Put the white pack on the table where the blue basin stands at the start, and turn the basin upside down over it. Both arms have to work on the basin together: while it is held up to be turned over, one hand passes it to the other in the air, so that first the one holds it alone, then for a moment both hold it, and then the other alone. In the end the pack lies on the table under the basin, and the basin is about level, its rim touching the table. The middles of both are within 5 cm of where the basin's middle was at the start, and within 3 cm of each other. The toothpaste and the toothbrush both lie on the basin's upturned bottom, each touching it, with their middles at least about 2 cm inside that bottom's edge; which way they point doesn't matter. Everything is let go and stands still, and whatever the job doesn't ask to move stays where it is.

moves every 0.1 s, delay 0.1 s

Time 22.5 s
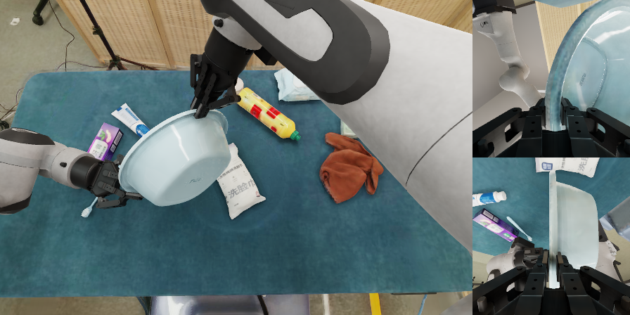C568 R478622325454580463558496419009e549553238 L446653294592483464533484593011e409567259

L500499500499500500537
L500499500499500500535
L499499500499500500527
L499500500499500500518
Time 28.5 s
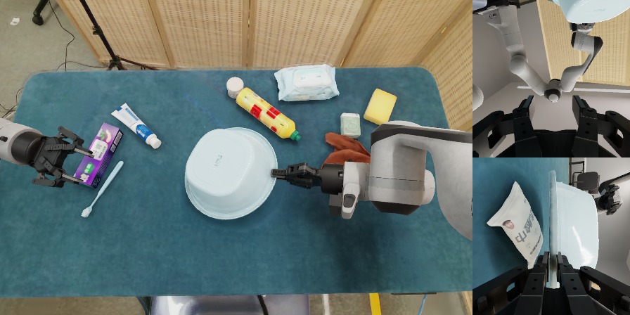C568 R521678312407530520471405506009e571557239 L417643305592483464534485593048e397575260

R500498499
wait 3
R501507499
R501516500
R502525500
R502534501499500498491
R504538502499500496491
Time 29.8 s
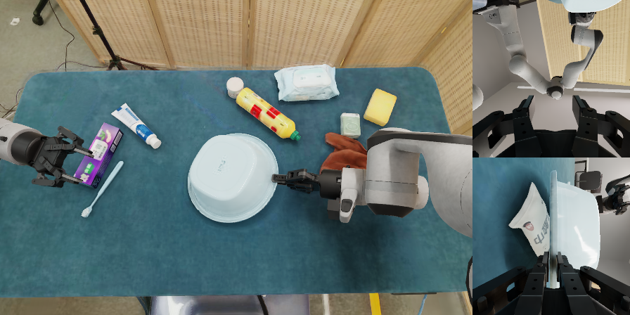C568 R523687311407531520469405507009e573562244 L417643305592483464534485593048e397575260

R505534501498499489491
R503529501498499491491
R502524500498499492490
R502521500499498494490
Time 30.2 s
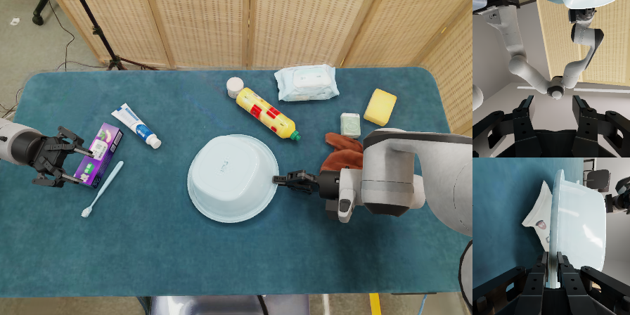C568 R524692312409536520465407508010e572563245 L417643305592483464534485593048e397575260

R502519500499499494490
R502519500499499494490
R502519500499499494490
R501516500499499496490
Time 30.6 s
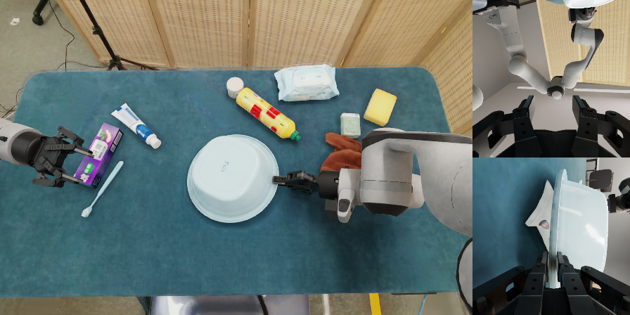C568 R524694312410539520462408508011e572563246 L417643305592483464534485593048e397575260

R500511500499499497490
R500506499
R501502499
hold
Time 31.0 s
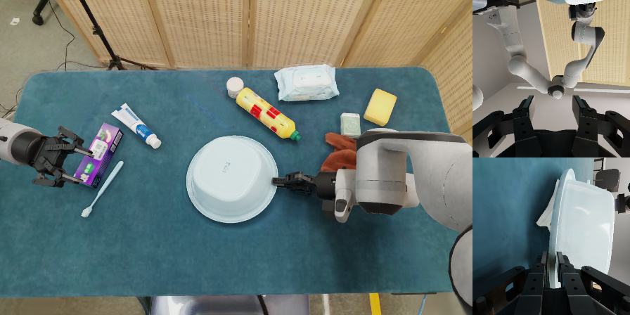C568 R524697312411541519460409509011e572565247 L417643305592483464534485593048e397575260

R501498499
R501498498
R501498498
R501498498
R501498498
R500498498
R500498498
R500498499
R501497498500500501517 L498503499505503502480
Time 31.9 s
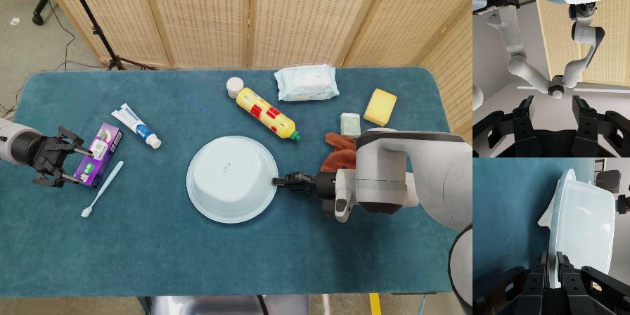C568 R524697312411541519459409508011e572565247 L417643305592483464534485593048e397575260

R503497498500500501517 L496507498510506505480
R506495498500500501517 L493511497517511508484
R509492499500501501508 L490513498521514511493
R513487498 L487515499526518513500
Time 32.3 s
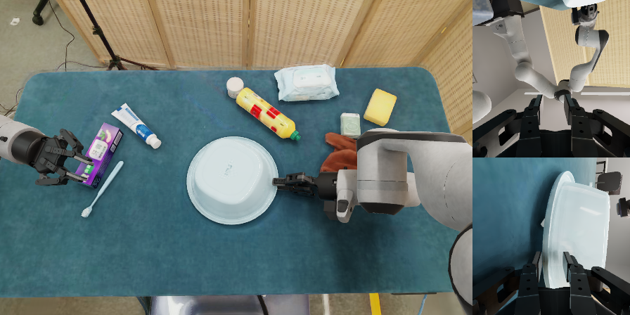C568 R525698311411542517458409508028e572565247 L416646304591490459538477589028e398574260

R517481498 L486518500528520515500
R524461497 L486519500530521516500
R530443495500501503500 L487519500530522516500
R539424491500501503500 L487519499530522515500
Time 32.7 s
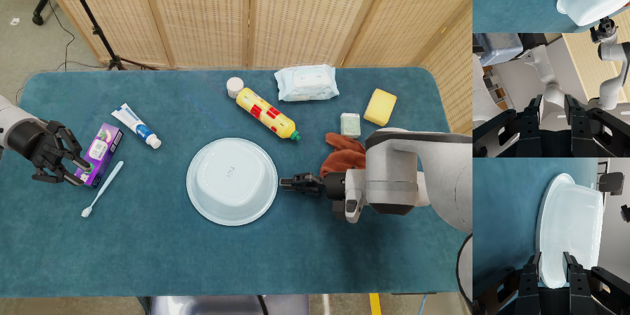C568 R532694310411543517458410508028e573561243 L412653303580520443559459569028e402570259

R545411488501502503500 L486518498530522515500
R545410486501502503500 L487518496530522515500
R543414484501502502500 L488518494530521514500
R532432485 L489517491530521514500
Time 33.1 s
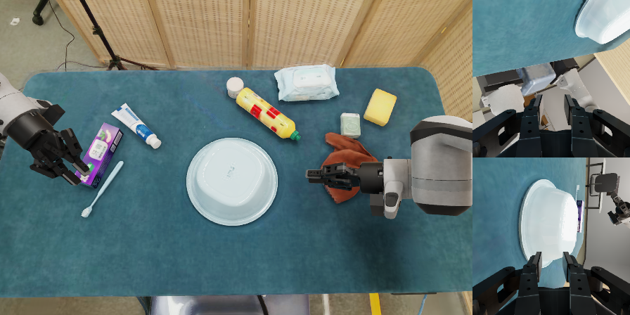C568 R546674309411543517458410508028e572553232 L408659304564546439576453544028e407564255

R521447487 L489517490530521514500
R508468490 L489516488530521514500
R499482493500500503500 L490516488530520514500
R495490494500500504500 L490516487529520514500
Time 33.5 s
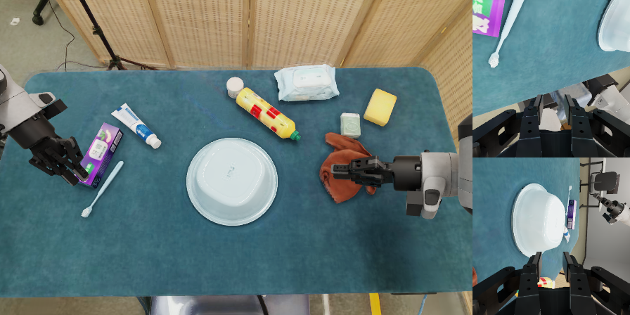C568 R555660307412544518457410508028e570547222 L403666305541576449590457509028e414554244

R494493495500500504500 L490516487529520514500
R494493496500500504500 L490515487530520514500
R495493497500500503500 L490515488530520514500
R497493499 L491515488530520514500
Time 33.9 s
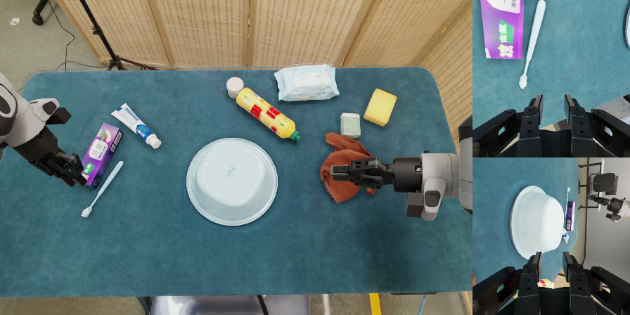C568 R553660306411542517458409508028e569547222 L398672305520593469594473479028e418546231

R498494500 L491515488530520515500
R499495500 L494526489525518512500
R499496501 L496536489521515510500
R499498501 L499538491513510506500
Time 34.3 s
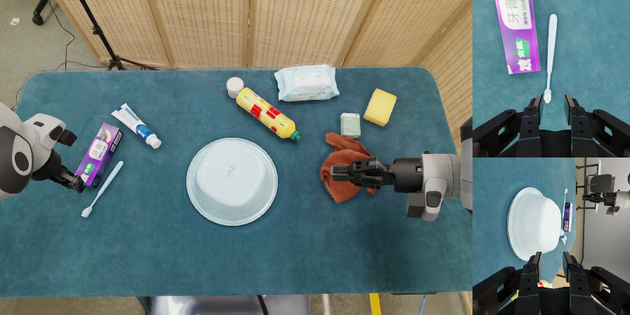C568 R553659305411541517459409508028e569546221 L395678304505600492591493460028e420542222

R499499502 L499538494506505504500
R498500502 L499526498502503502500
R498500502 L499516503
R499500502 L499509505
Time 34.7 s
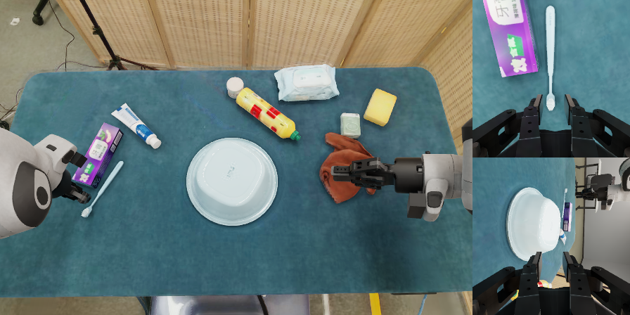C568 R553658305411541517459409508028e569546221 L395687301500600500589500454028e420542223

L499505505
L499504505
L499504505
L499504504
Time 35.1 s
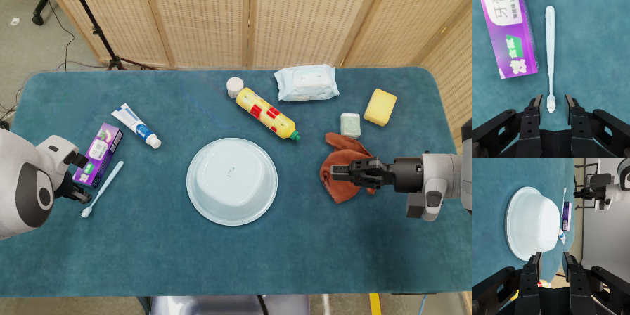C568 R553658305411541518460409508028e569546221 L395688301500600500588500453028e420542224

L498504504
L497503504
L497501503
L498500502
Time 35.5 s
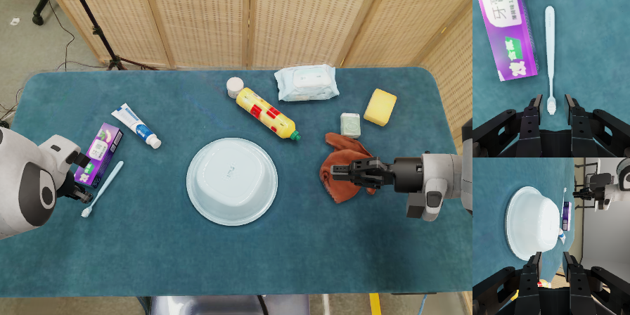C568 R553658306411541518460409509028e569546221 L395689302500600500588500453028e420543225

hold
hold
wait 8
L500511499
L500523499
